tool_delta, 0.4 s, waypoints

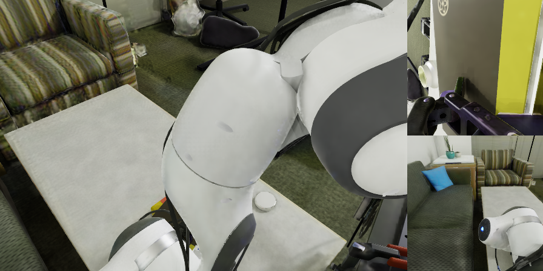R -25 701 394, 42 63 65, -33 77 -54, 88. Camera 756, 0 66 76, 100 0 0

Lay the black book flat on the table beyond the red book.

R500443461501500501469
